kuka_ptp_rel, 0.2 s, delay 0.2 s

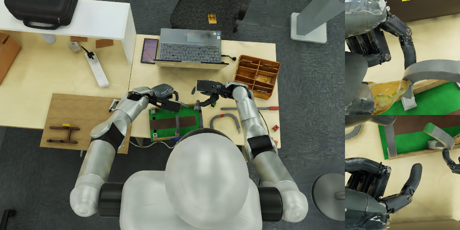R joints -53 0 17 -55 27 55 6, 451 -52 197, -45 64 -63, 87 46 -16, 55, tips 24 100 131, 18 160 138, 2 107 74, -19 110 78, -39 109 74. L joints -61 4 -60 -35 -24 -18 -25, 457 46 117, -30 -42 -86, -87 48 7, 13, tips 56 -117 110, 55 -137 127, 28 -105 67, 7 -114 72, -12 -119 68. Camera -21 46 1323, 33 1 -94, 3 -100 0

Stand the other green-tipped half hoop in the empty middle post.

R: GRIP(59.7)
L: PTP_REL {A1 0.18, A2 0.18, A3 0.02, A4 -0.43, A5 0.06, A6 -0.09, A7 0.12}
L: GRIP(9.4)
L: SET_thumb({thumb_x 0.1, thumb_y -1.1, thumb_z -0.9})
L: SET_index({index_x -0.6, index_y 2.3, index_z -0.6})
